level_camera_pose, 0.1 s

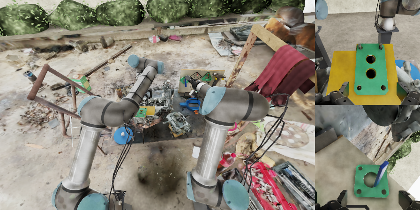R 240 724 850, -30 36 88, -70 -71 5, 88. L -126 740 617, -2 66 -75, -100 1 3, 82. Camera 924, -1 77 63, 100 2 0
R560681463470536588430429505088 L469685404498566425400501503082

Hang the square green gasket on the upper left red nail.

R558683467469536588430429505087 L469685404499566425400501503082
